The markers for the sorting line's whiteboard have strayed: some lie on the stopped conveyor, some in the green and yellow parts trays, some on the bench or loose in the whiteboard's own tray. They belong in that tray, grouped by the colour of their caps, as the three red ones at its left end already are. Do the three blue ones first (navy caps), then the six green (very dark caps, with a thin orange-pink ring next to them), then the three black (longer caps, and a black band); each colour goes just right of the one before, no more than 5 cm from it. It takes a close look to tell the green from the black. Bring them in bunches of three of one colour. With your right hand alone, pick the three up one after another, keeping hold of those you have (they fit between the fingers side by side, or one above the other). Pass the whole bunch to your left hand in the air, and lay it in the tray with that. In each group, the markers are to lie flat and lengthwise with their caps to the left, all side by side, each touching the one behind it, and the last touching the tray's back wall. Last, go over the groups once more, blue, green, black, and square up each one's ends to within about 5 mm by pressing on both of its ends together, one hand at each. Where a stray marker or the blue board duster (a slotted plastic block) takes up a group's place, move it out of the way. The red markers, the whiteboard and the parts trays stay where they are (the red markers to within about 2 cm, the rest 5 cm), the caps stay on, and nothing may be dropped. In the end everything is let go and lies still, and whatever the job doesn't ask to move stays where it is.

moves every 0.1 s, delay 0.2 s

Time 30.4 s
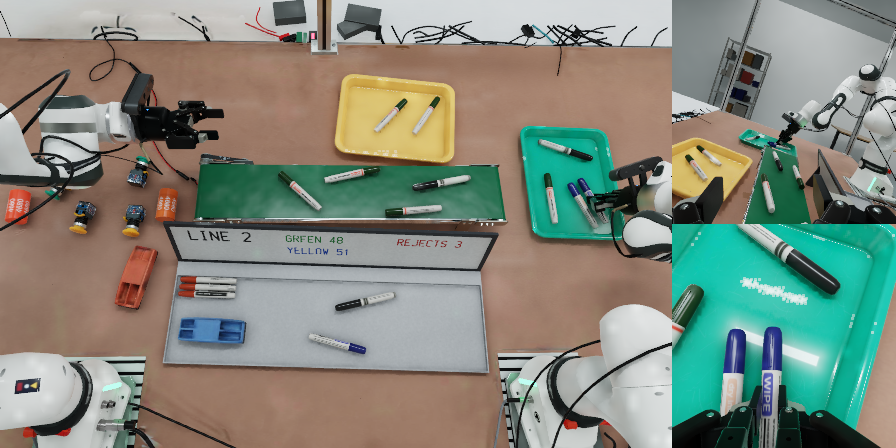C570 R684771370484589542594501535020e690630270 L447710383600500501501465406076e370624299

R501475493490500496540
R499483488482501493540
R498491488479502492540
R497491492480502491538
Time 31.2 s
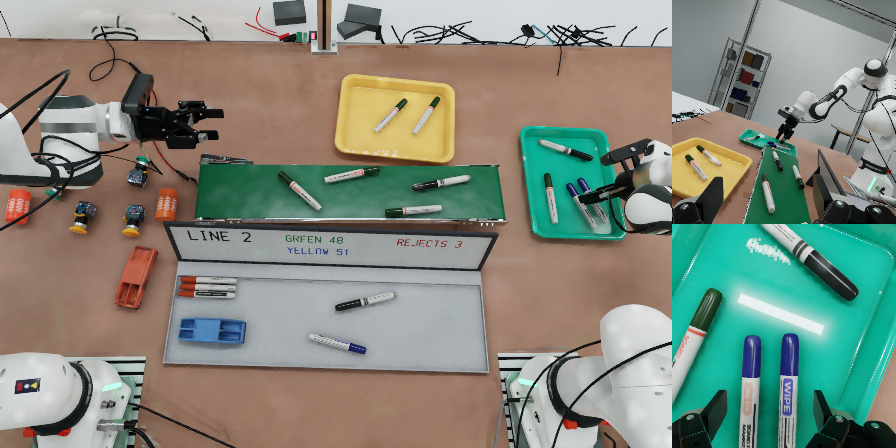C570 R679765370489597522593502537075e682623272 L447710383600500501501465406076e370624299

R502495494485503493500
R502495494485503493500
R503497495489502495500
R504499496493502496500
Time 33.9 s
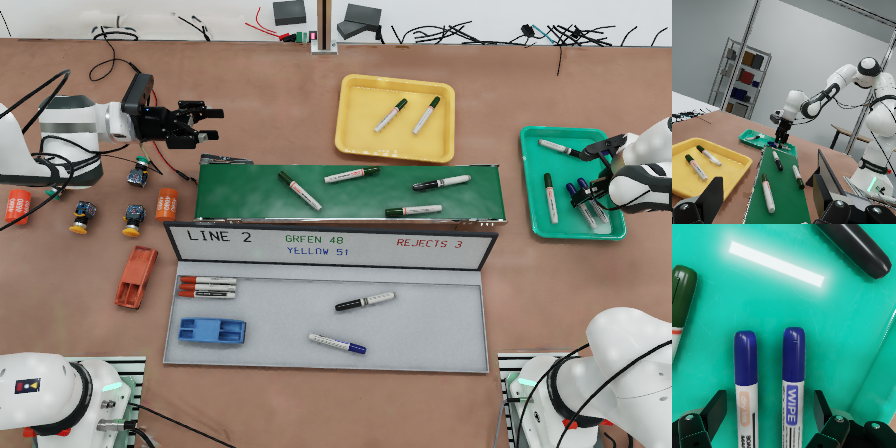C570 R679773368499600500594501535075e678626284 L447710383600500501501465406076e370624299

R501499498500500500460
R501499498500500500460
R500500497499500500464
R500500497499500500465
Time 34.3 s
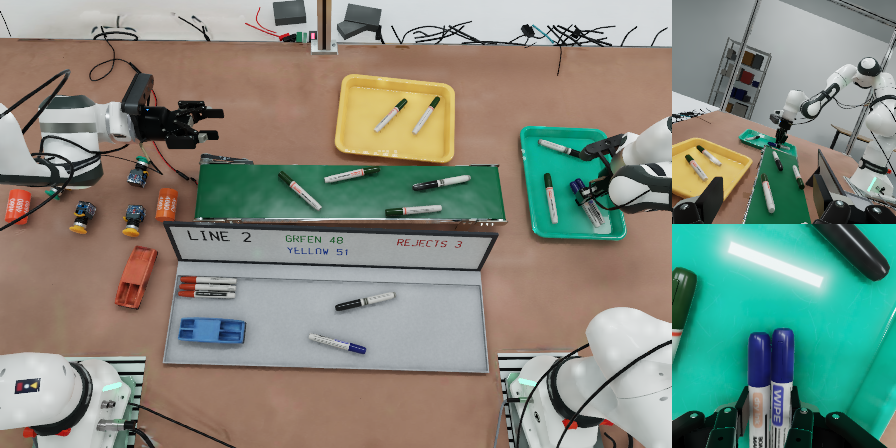C570 R679773369499600500594500535035e678626284 L447710383600500501501465406076e370624299

R500500497499500500465
R500500497
R500500497
R500500497
R500500497
R500487497
R500475497
R492462497500502500490
R484452497500503499490
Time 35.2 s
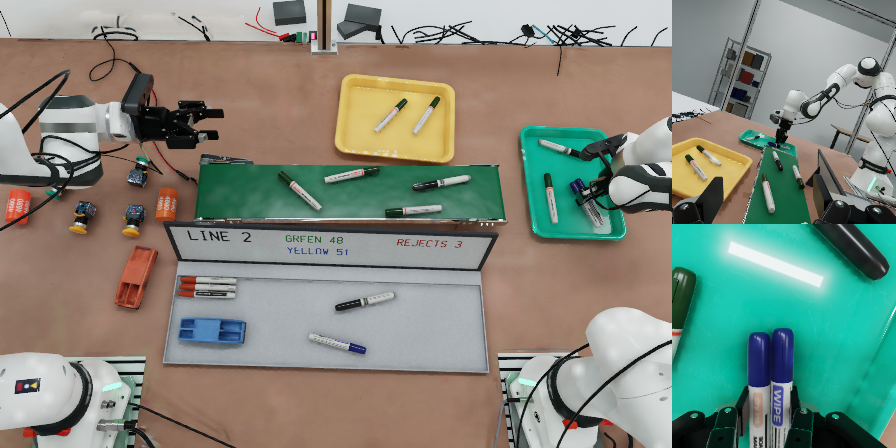C570 R679773369499600500594501534035e677625284 L447710383600500501501465406076e370624299

R469448493500507499490
R457448488499511498490
R442450484499516497490
R433452482498521496490
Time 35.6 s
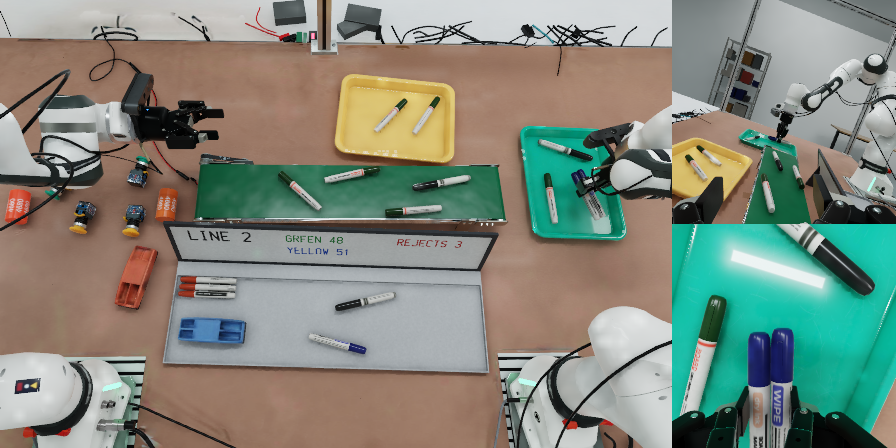C570 R673762371497600501596503528035e670619280 L447710383600500501501465406076e370624299

R441460481498520495490
R455467481498517493490
R468473483499515492490
R474476486499515493490
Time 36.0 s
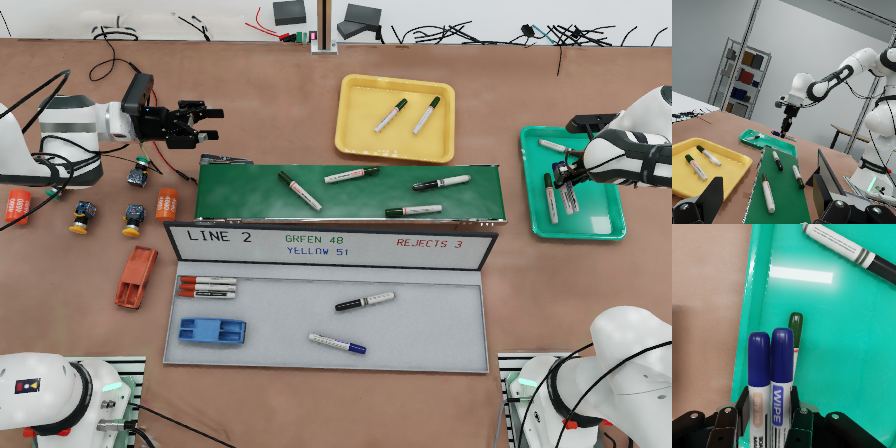C570 R650749369493600500599507510035e650610275 L447710383600500501501465406076e370624299

R460470487499518494490
R444463488500521495490
R433456487500524495490
R430451485501525494490
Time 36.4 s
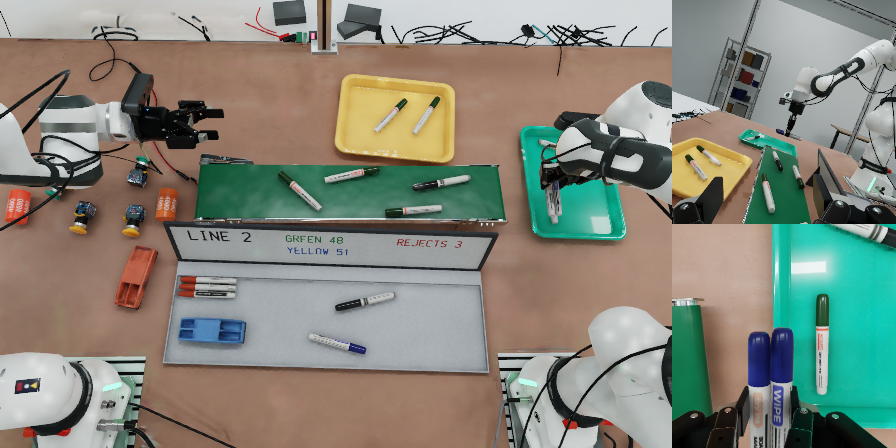C570 R638742364495600499600505492035e627607269 L447710383600500501501465406076e370624299

R430461483502525494490
R431473483502525495490
R432484481502526496490
R433493478501526497490
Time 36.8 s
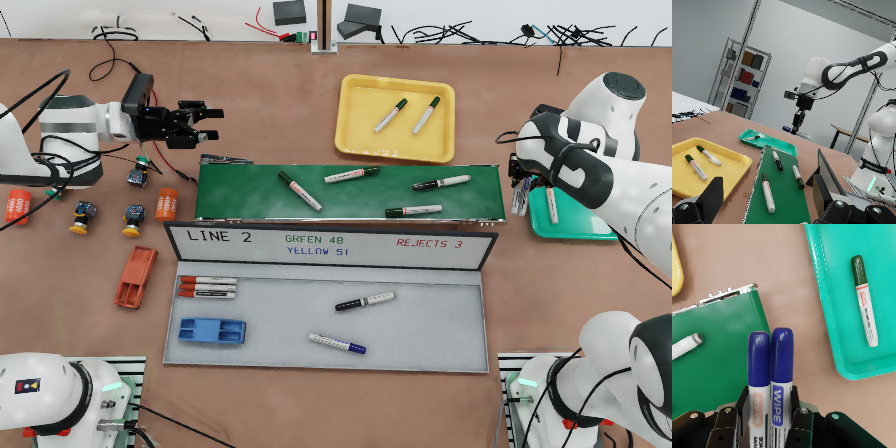C570 R614732359497600499595502468035e607610255 L447710383600500501501465406076e370624299

R433497475500526498490
R434498473500526498490
R434497470501526498490
R434495469501526498490
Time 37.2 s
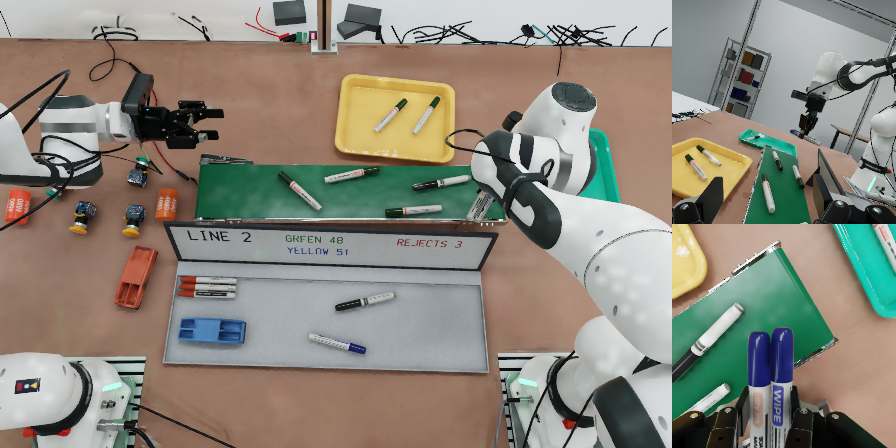C570 R593730352498600499583501444035e597614243 L447710383600500501501465406076e370624299

R434494467502526498490
R434494466502526498490
R436495463502526498490
R437496461502526498490
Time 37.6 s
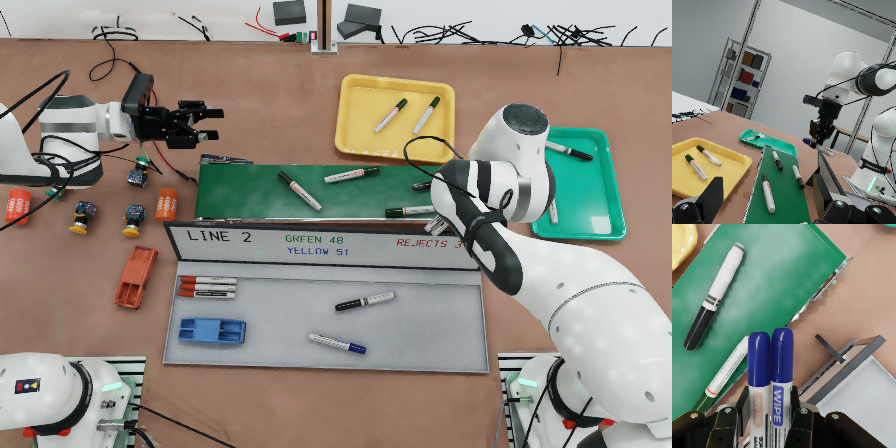C570 R572730341498600499564500423035e593619232 L447710383600500501501465406076e370624299

R439496458501526498490
R439497457501526498490
R440497455502526498490
R440497454502526499490
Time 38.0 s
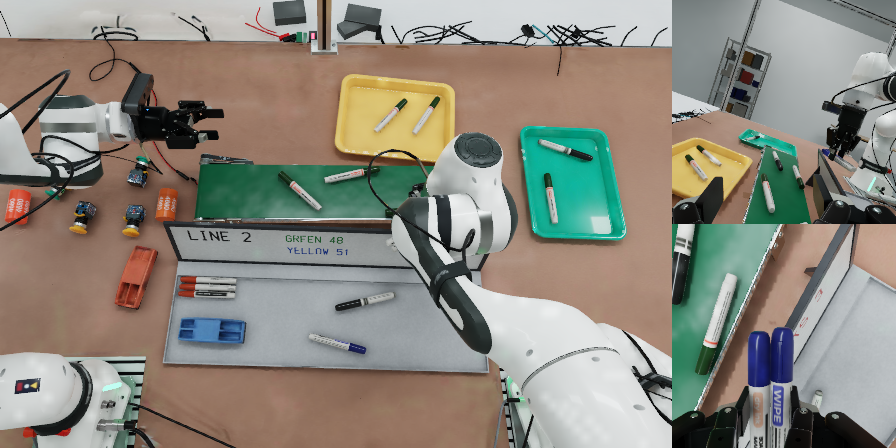C570 R553730327499600498541499409035e591625220 L447710383600500501501465406076e370624299

R441498451502525499490
R441498450502525499490
R442519449502526499490
R442539448502526498490
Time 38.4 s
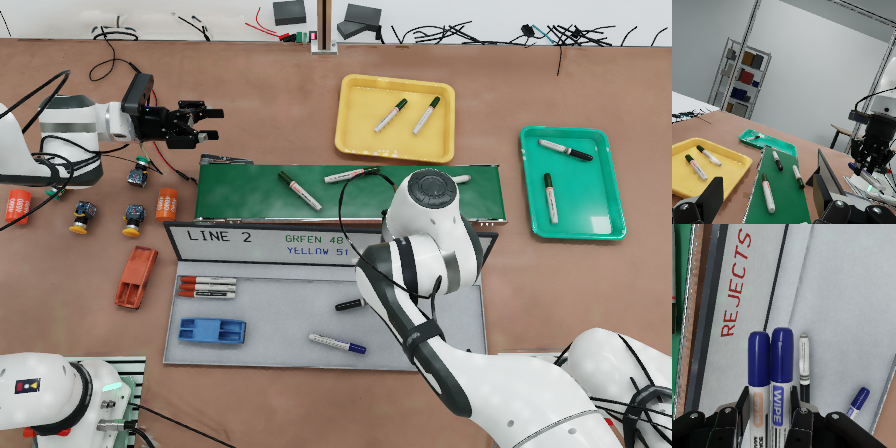C570 R535729311499600498515499401035e591631210 L447710383600500501501465406076e370624299

R449557454502523498490
R456566462503521498490
R467562478503516498490
R474557491503512499490
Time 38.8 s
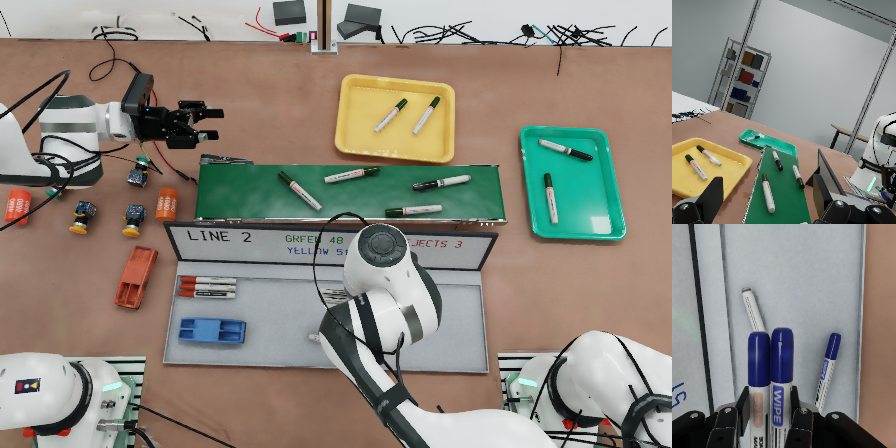C570 R519740291499600497490497401035e590639202 L447710383600500501501465406076e370624299

R480542501502508500490
R483529506502505501490
R486515507501503501490
R487506506
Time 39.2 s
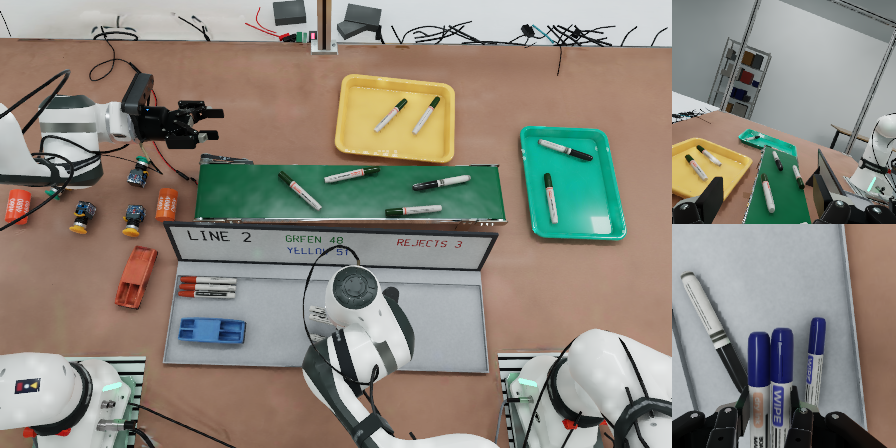C570 R514756285501600500479500402035e585647198 L447710383600500501501465406076e370624299

R487502504
R488502504
R489502503
R491503504
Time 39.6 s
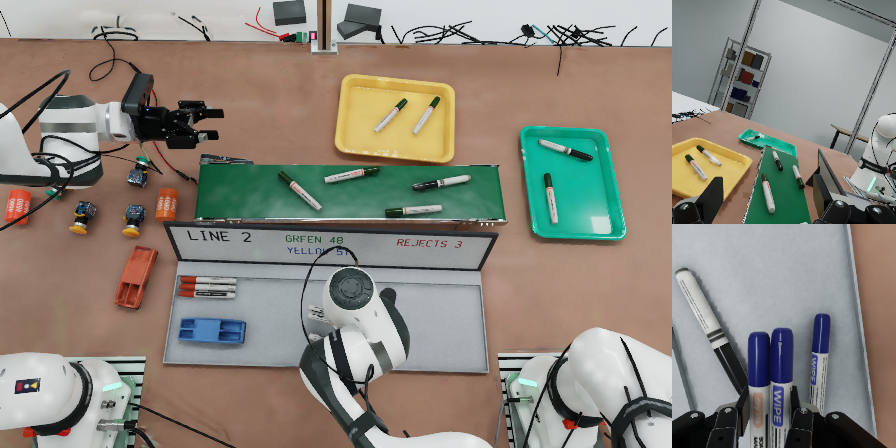C570 R513759285501600500477500403035e584649198 L447710383600500501501465406076e370624299

R494503504
R497502503
R499501502
hold
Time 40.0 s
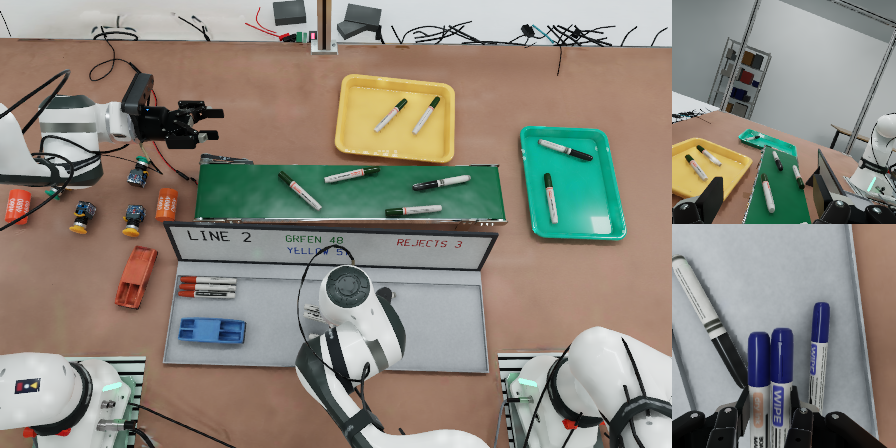C570 R510759286500600500477500403035e582650199 L447710383600500501501465406076e370624299

hold
R501499498
R501499498
R501499498
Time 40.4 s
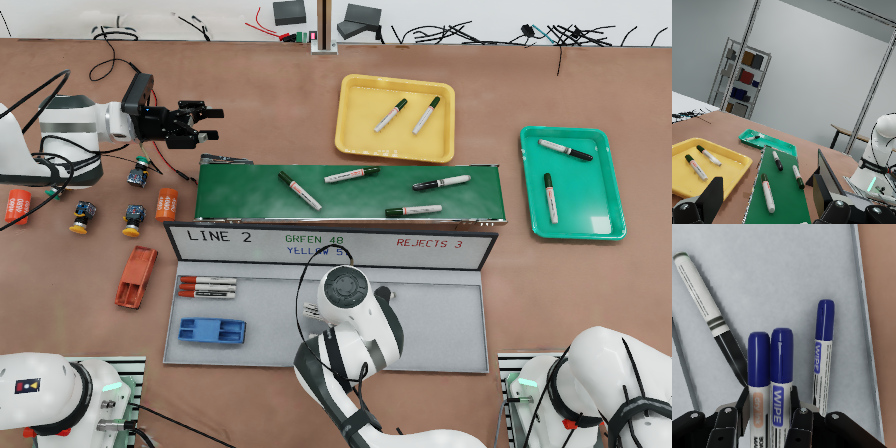C570 R510759287500600501477501403035e582651199 L447710383600500501501465406076e370624299

R501499498
R501499498
R501499498
R501499498
R509510493499501500490
R516522488499502500490
R520530486
R522533489501502500490
R518526495503501500490
R514519500503500500490
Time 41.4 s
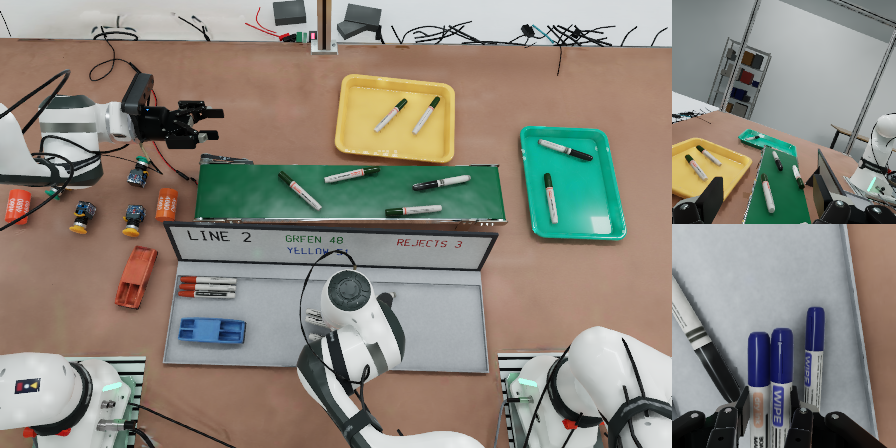C570 R512765283500600498475498403035e582652198 L447710383600500501501465406076e370624299

R510512502503500500490
R507508503503499500490
R506505504
R505503504
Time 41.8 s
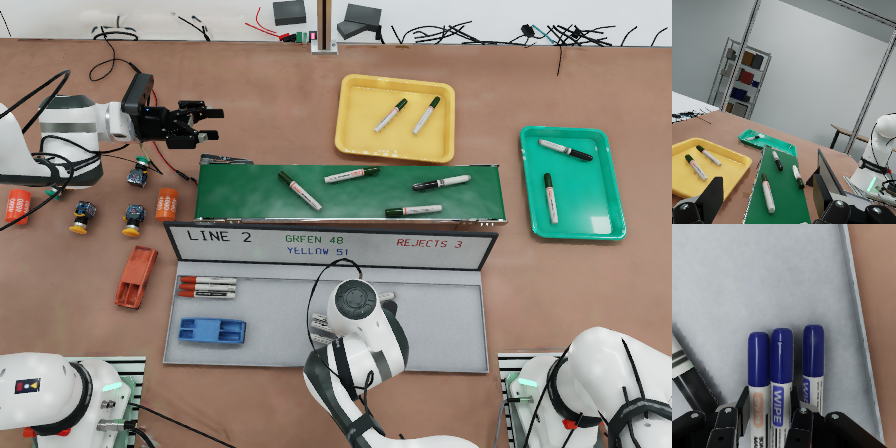C570 R515771281501600498473498404035e582654197 L447710383600500501501465406076e370624299

R505502504
R505502503
R505502503
R505502502
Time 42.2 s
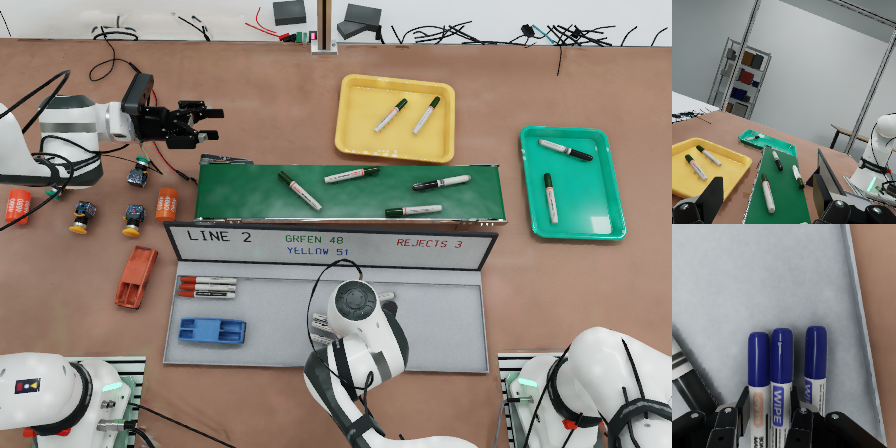C570 R515771282501600498473499404035e582654197 L447710383600500501501465406076e370624299

R504501501
R503500500
hold
hold
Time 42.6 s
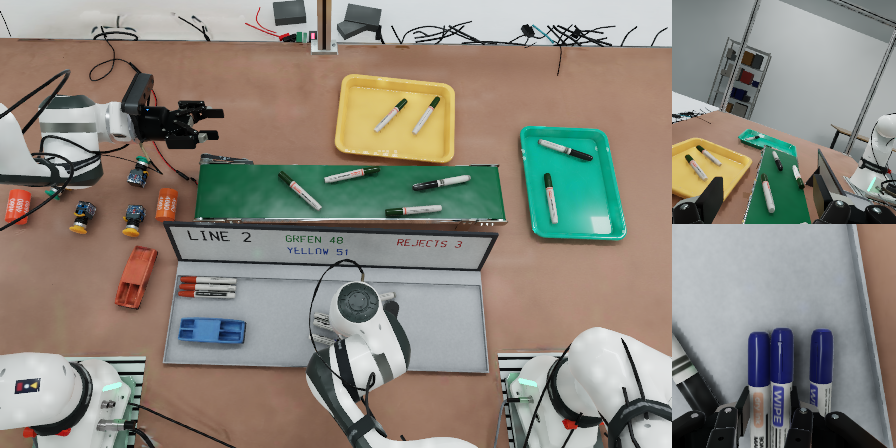C570 R516772282501600500473500404035e582654196 L447710383600500501501465406076e370624299

hold
hold
hold
hold
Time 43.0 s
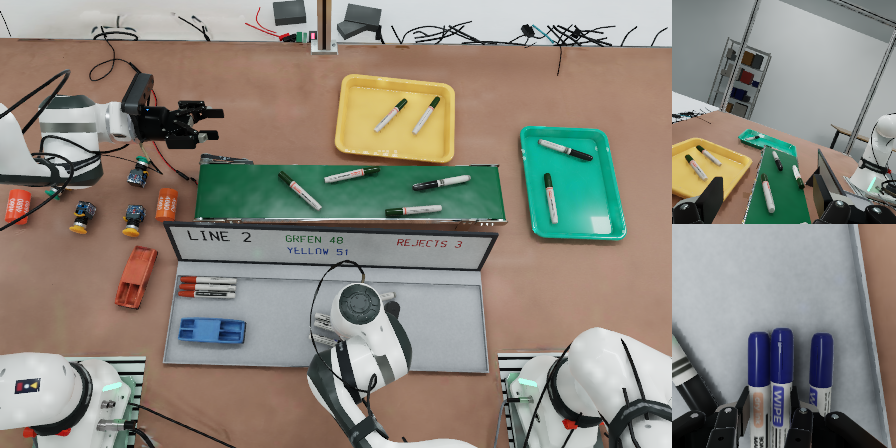C570 R516772282501600500474501403035e583654196 L447710383600500501501465406076e370624299

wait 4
R499495501500500500514 L513499500
R499491501500500500505 L525497501
R500481500500500500505 L545497502
R501473498 L560497505
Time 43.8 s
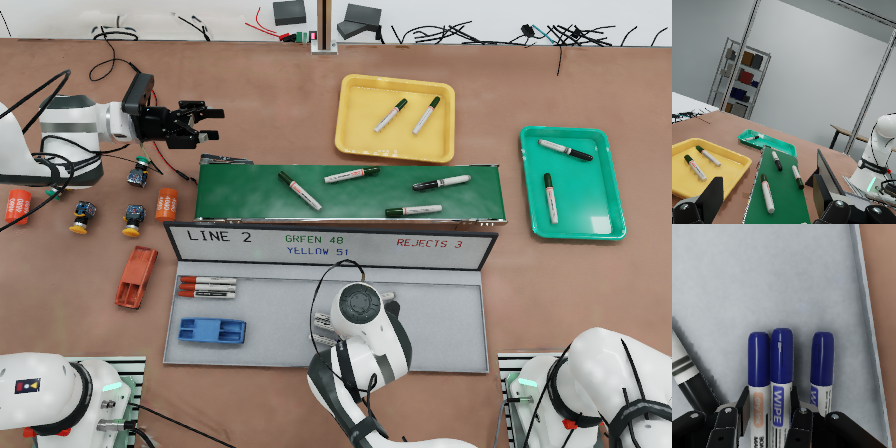C570 R516771283500600501474501403037e583654196 L448709383600500501501465406076e370624299

R489477494501500498540 L570497507
R478484491502500496540 L573498507
R467493489503501495540 L572498508499497501500
R458497489505502495535 L570498509499497501500
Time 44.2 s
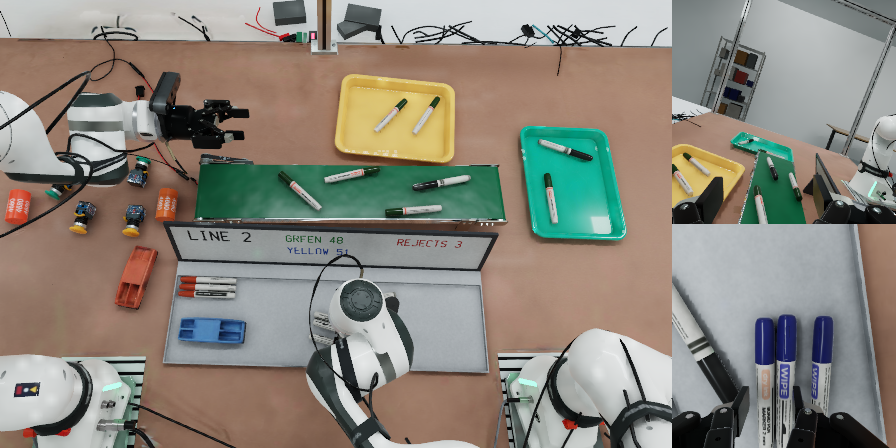C570 R513765284497600503475502403047e584653195 L464708382600500499499466406076e375624300

R468503494504502495522 L560498510499497500500
R481510500503502494510 L552498510499497500500
R494527505502503494500 L532500510498496500500
R499539508501503495500 L517501510498496500500
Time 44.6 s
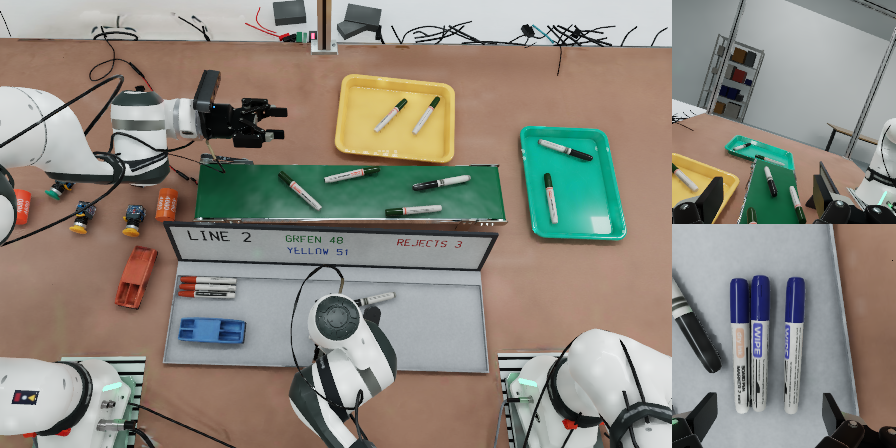C570 R503762279497600506476505403088e584655195 L485706382600500498498467406076e381626301

R499534507500504496500 L506502509498496500500
R495523506500503498500 L501501509499496501500
R492511505 L501501508499496501500
R490504503 L501501507499496501500
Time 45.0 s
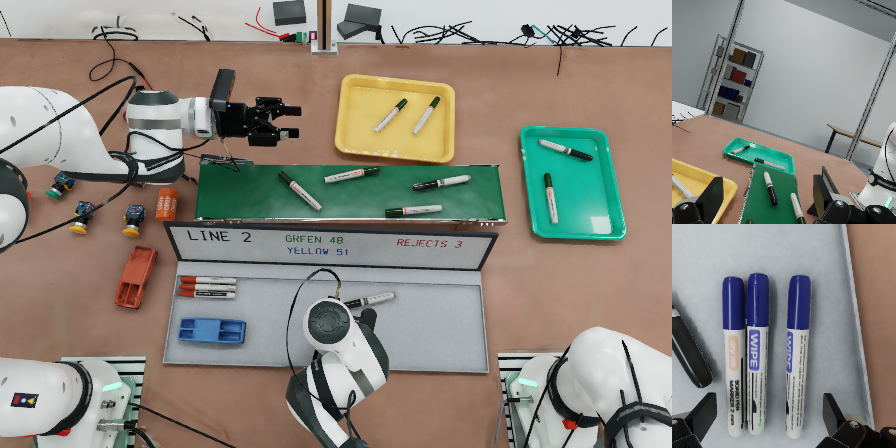C570 R504771280502600507476507403088e581659195 L491706383600500498498466406076e384628302

R490502500 L501500505
R490502500 L502500502
R490502500499502500460 L502500500
R491502500499502500460 L502500499
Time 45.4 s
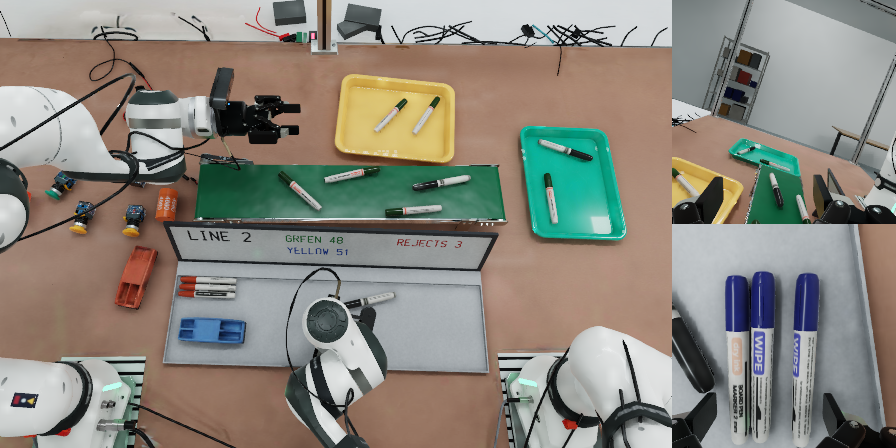C570 R504772281502600508476508403088e580661195 L491706385600500501501466406076e384628302

R492503500499502500460
R495503500499502500460
R498502499500502500460 L498499499
R500502498500501499460 L498499499
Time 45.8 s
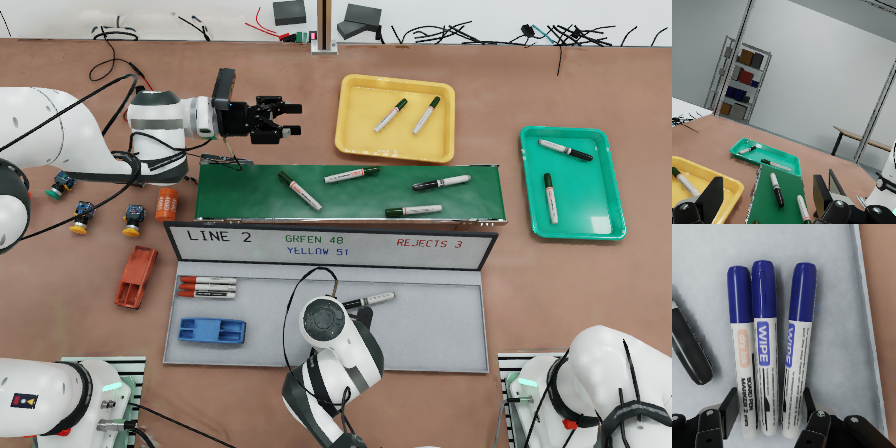C570 R502772282502600507475507403053e579661196 L491707385600500502502465406076e384628302

R502502497500501499460 L498499499
R502502497500500499460 L499499499
R502502497 L499499499
R502502497 L500499498
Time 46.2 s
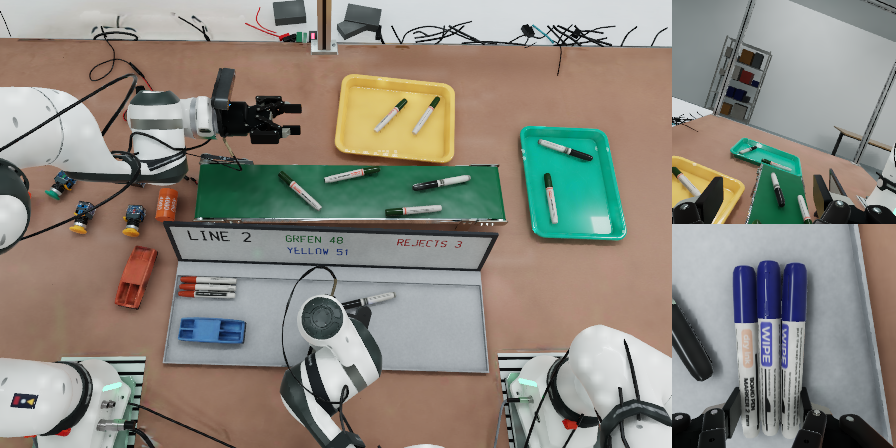C570 R501772282501600507474507404051e578661197 L491707385600500502502465406076e384628302

R502502497 L500499498
R502502497 L500500498
R502482497
R502462497
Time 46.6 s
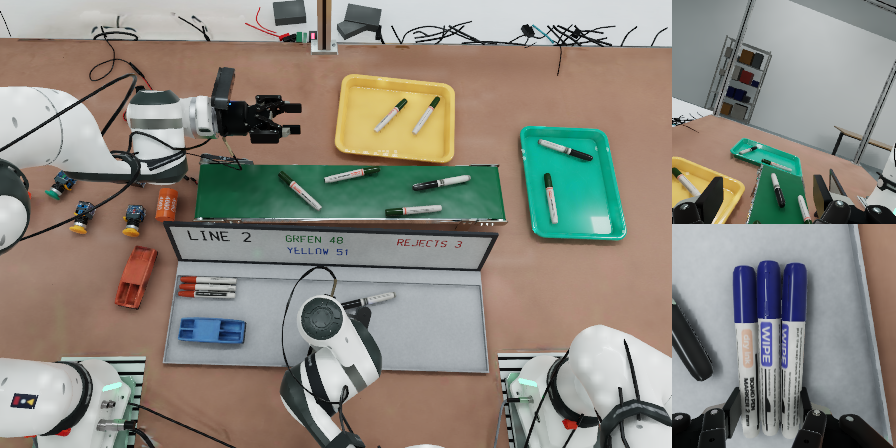C570 R501772282501600507473507404051e578661197 L491706385600500502502466406076e384628302

R507442500499500505490
R513426502498500512490
R527418506496499522490
R542420508494498529490
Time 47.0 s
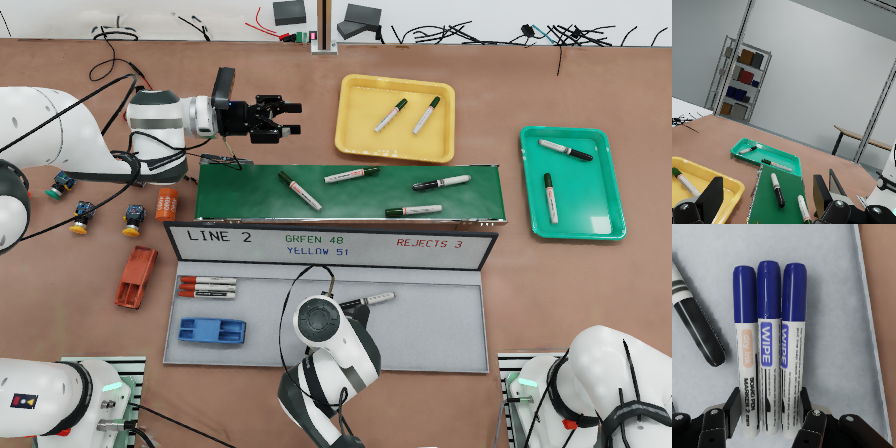C570 R500765284500599510473510404051e581659196 L491706385600501502502466406076e384628302

R555425514492497538490
R565431519491497544490
R569437525491497546490
R569442530491497546490
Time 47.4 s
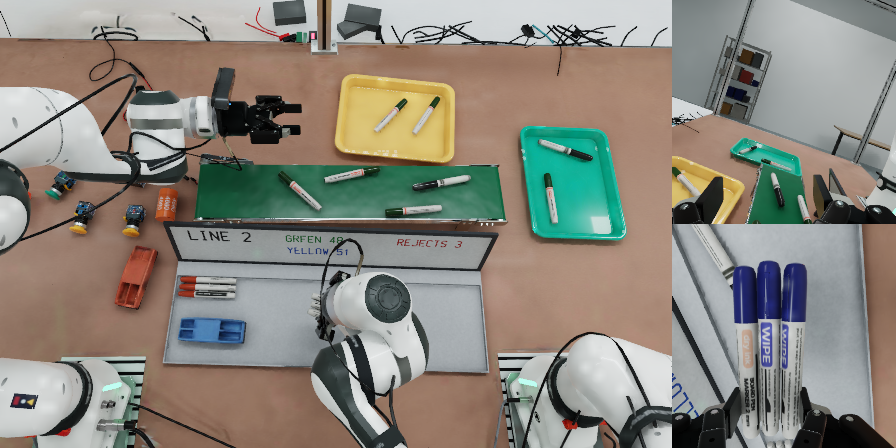C570 R503739291470595511472503404051e594646193 L491707385600501502502466406076e384628302

R561446535492497544490
R550447540492497543490
R535449547493497541490
R525451554494497539490
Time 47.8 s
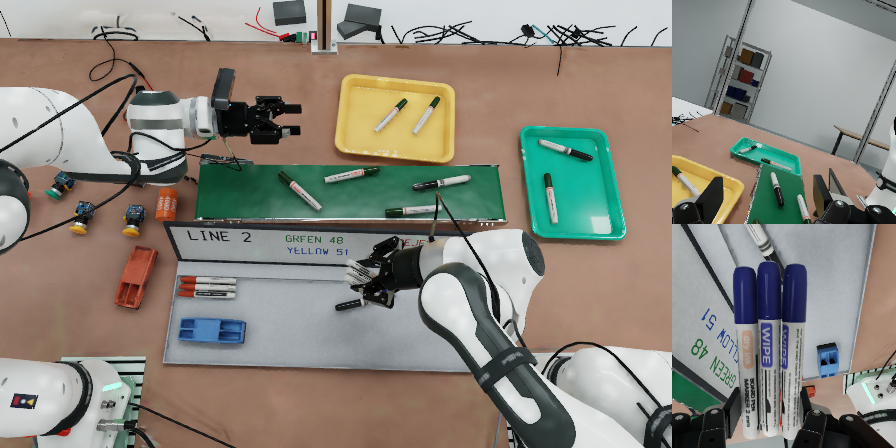C570 R520717303430571506477486404051e610629198 L491707385600501502502465406076e384628302

R513463564495498536490
R505472574495499535490
R496485571496500529490
R490492565496500525490
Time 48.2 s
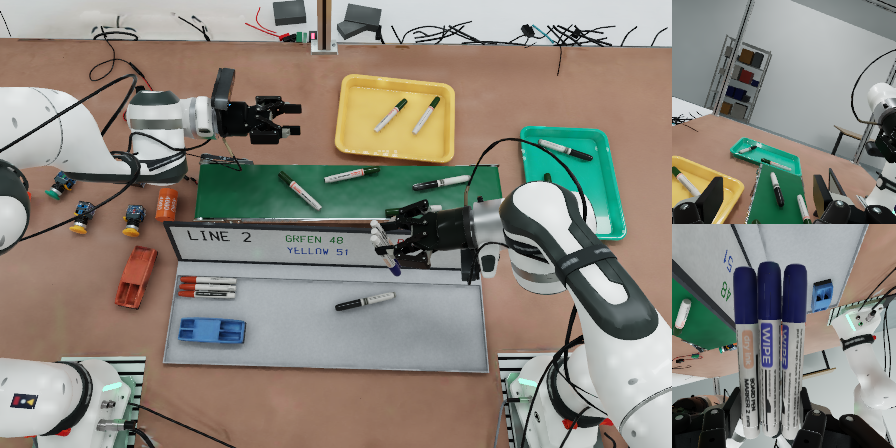C570 R527702319410543501487476404051e612617215 L491707385600501502502466406076e384628302

R487498558496499521490
R485501550497498519490
R484506548497498515490
R482508548498498512490
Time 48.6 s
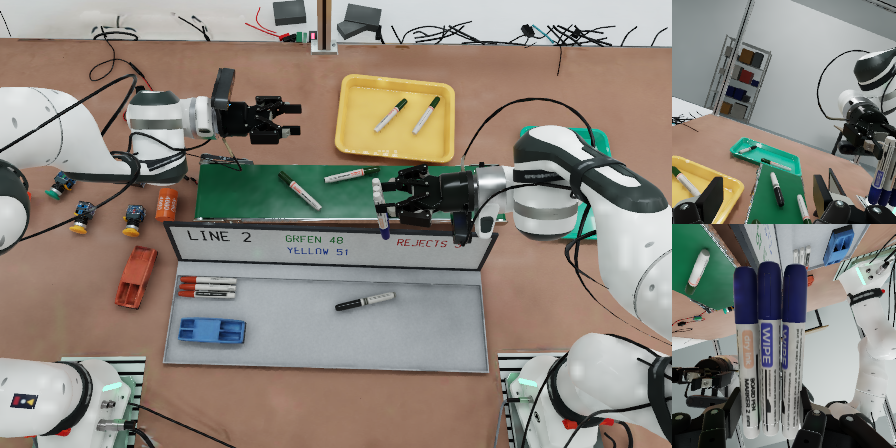C570 R526697337403523501492471405051e616607246 L491707385600501502502466406076e384628302

R481510549498498511490
R480510549499498511490
R475512563499499511490
R470514576498499511490
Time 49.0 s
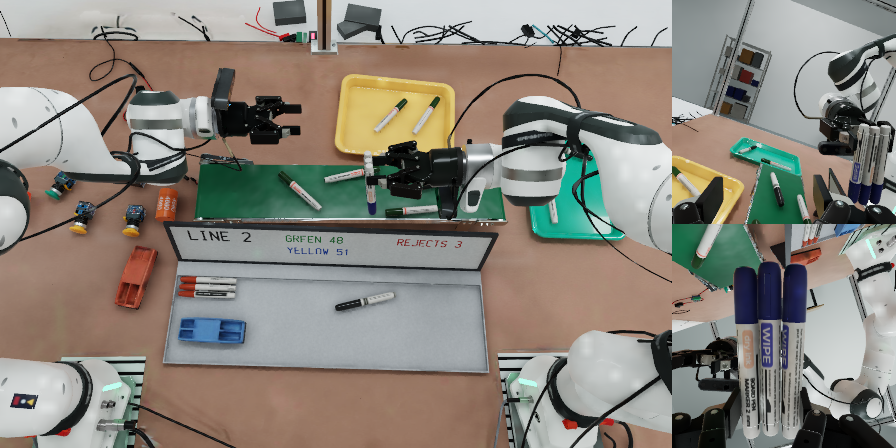C570 R521695352401513500496468405051e626608271 L491707385600501502502466406076e384628302

R465518580498499510490
R462522579497499508490
R465527565497499506490
R469528551496498503490
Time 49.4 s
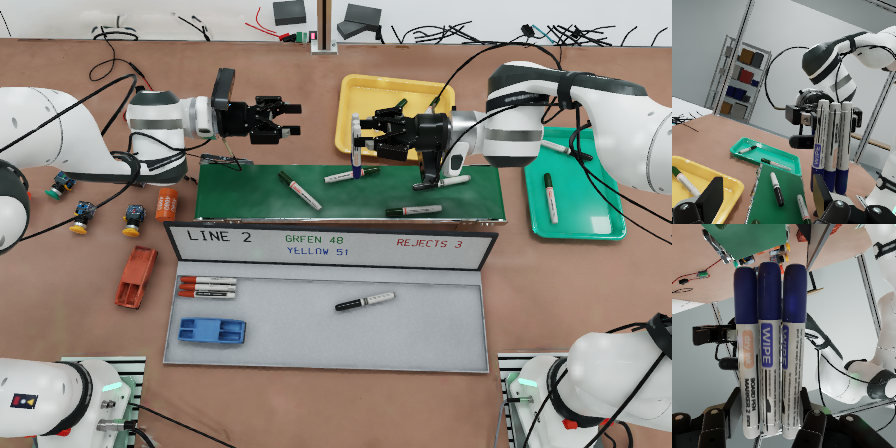C570 R514692372400504500498469405051e634617293 L491707385600501502502466406076e384628302

R478526530496498501490
R485523514497498500490
R490521502497499499490
R493522496497498498490
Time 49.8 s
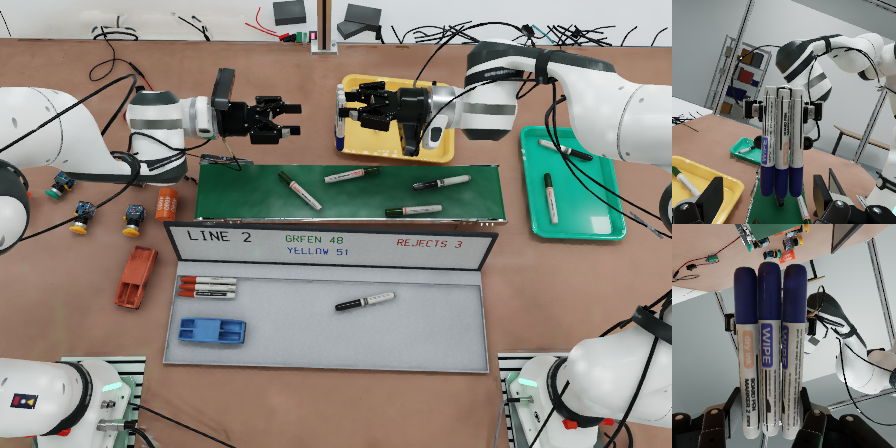C570 R508694388400499500500468405051e634629309 L491707385600501502502466406076e384628302

R494522494497498498490
R494522493497498498490
R494520495
R496515496
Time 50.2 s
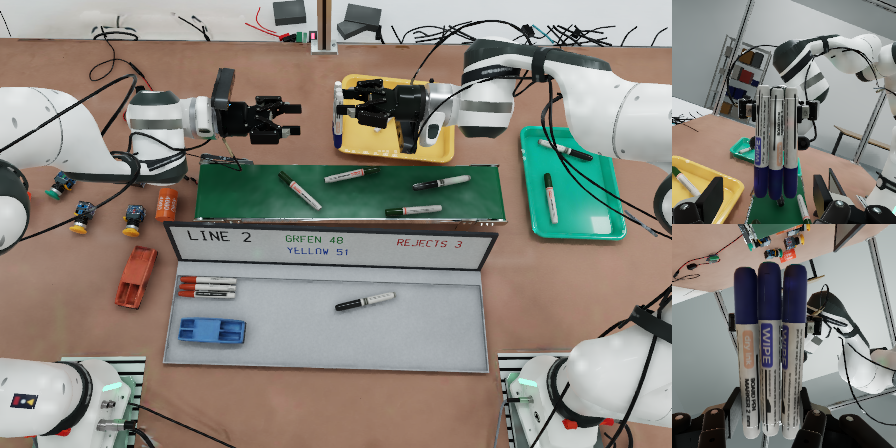C570 R507695389400499500500467406051e634631310 L491707385600501502502466406076e384628302

R498508499
R500502501
R501498502
R501496501
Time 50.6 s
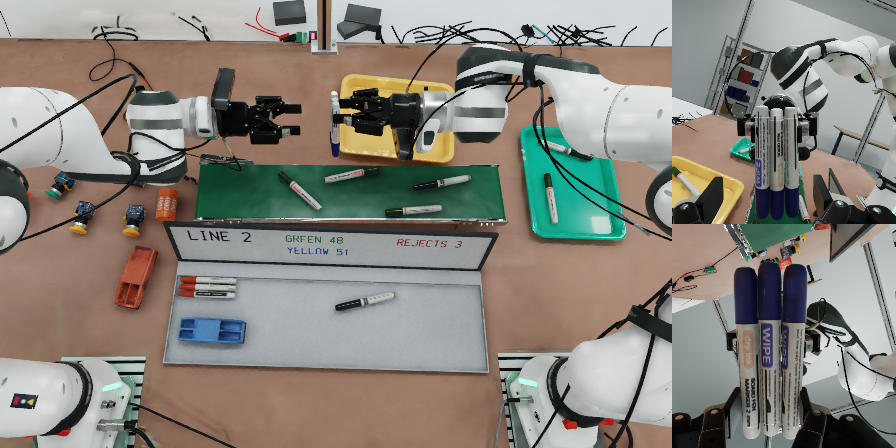C570 R505700388400500499501465406051e633632312 L491707385600501502502466406076e384628302

R501497500
R501498499
R501499498
R501499498
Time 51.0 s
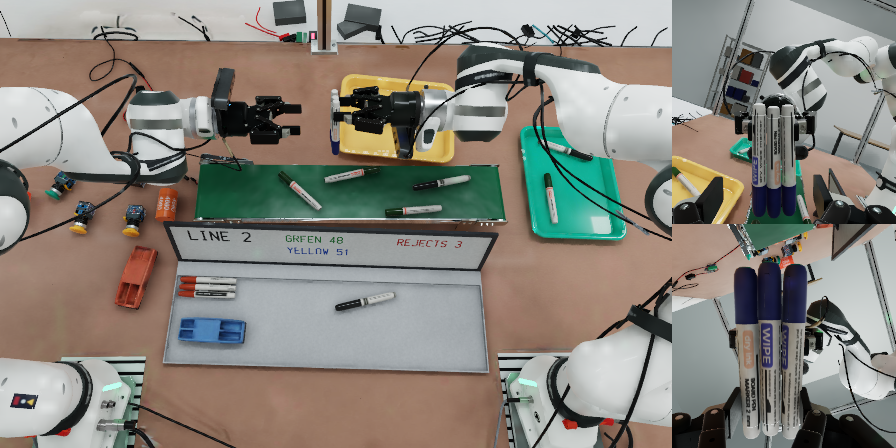C570 R505700389400500499501465406051e633633312 L491707385600501502502466406076e384628302

R501499498
R501499498
R501499498
R501499498 L511500500
R501499498 L523500500500498500500
R501499498 L537500500500497501500
R501499498 L548502501500496502500
R501499498 L551503503500495503500
R501499498 L548502506500496502500
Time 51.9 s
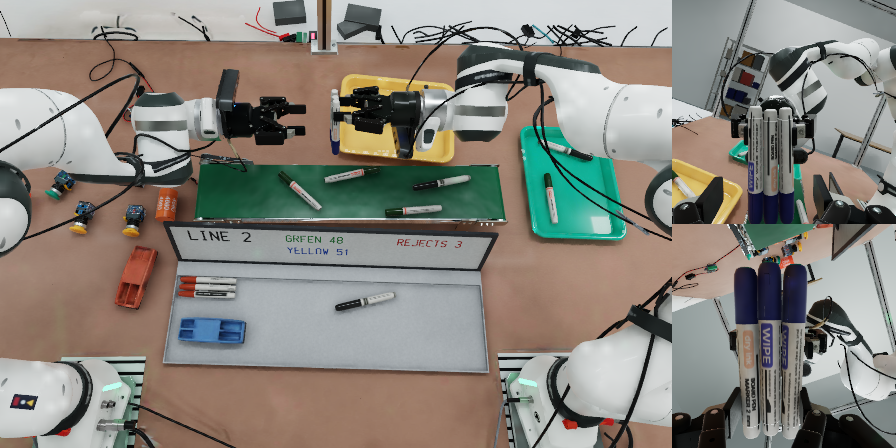C570 R505700389400500499501465406050e633633312 L495706384600500503503465406076e386628301

R501499498 L538503508501496502500
R501499498 L529504511501497501500
R501499498 L519506512
R501499498 L514506512
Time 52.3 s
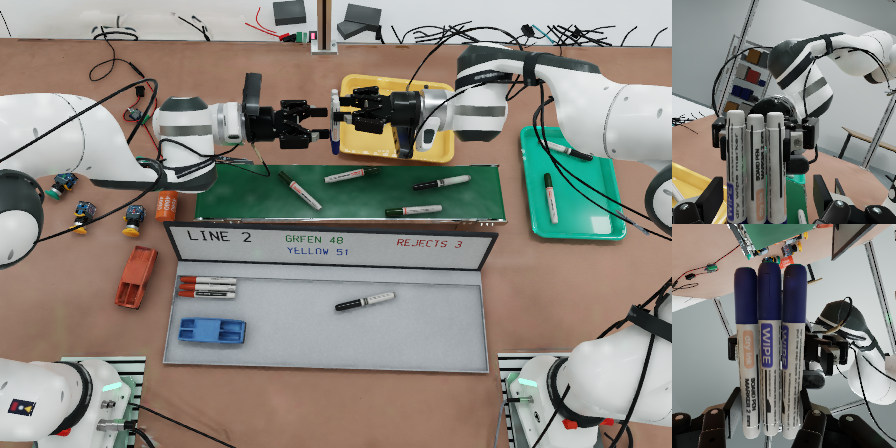C570 R505700389400500499501465406050e633633312 L507705382600502506506465406076e390628300

R501499498 L511506512
R501500498 L511506511
R501500498 L510505511
R501501498 L510504509
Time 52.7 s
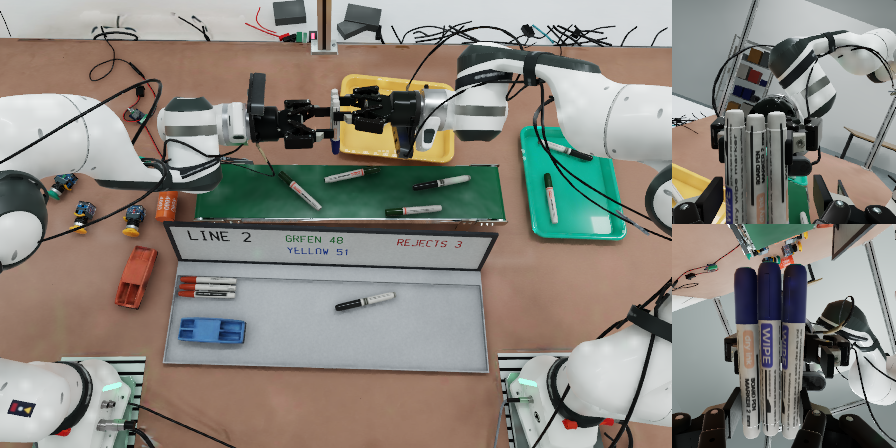C570 R505700389400500499501466406050e633633312 L508705383600503507507465406076e391629301

L508503506500499500460
L505502503500500500460
L501500501500500500460
L499499500500500500460
